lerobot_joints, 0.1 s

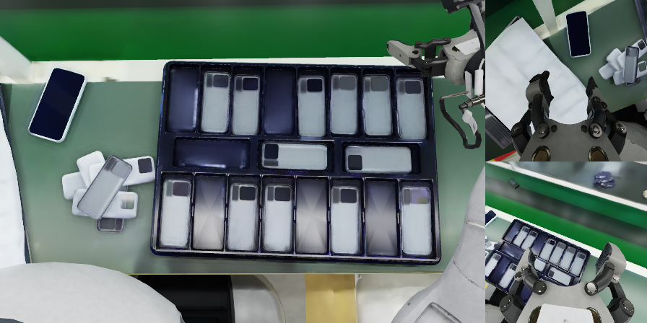R joints -77 -46 124 -106 -22 -28 80, 456 -442 329, 76 32 -57, 39 -92 0, 121. L joints 109 -65 -115 -132 46 -24 -74, 325 329 171, 55 -23 -80, -41 -91 -2, 64. Camera 151 -196 900, 19 3 -98, 0 -100 -3
{"right_j1.pos": -76.7, "right_j2.pos": -46.2, "right_j3.pos": 123.6, "right_j4.pos": -106.5, "right_j5.pos": -22.5, "right_j6.pos": -27.9, "right_j7.pos": 80.2, "right_grip.pos": 100, "left_j1.pos": 109.0, "left_j2.pos": -65.1, "left_j3.pos": -115.0, "left_j4.pos": -131.6, "left_j5.pos": 46.0, "left_j6.pos": -23.9, "left_j7.pos": -73.5, "left_grip.pos": 53}

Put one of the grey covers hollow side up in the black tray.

{"right_j1.pos": -76.7, "right_j2.pos": -46.2, "right_j3.pos": 123.6, "right_j4.pos": -106.5, "right_j5.pos": -22.5, "right_j6.pos": -27.9, "right_j7.pos": 80.2, "right_grip.pos": 100, "left_j1.pos": 108.1, "left_j2.pos": -62.2, "left_j3.pos": -108.4, "left_j4.pos": -134.2, "left_j5.pos": 48.6, "left_j6.pos": -17.6, "left_j7.pos": -75.5, "left_grip.pos": 53}
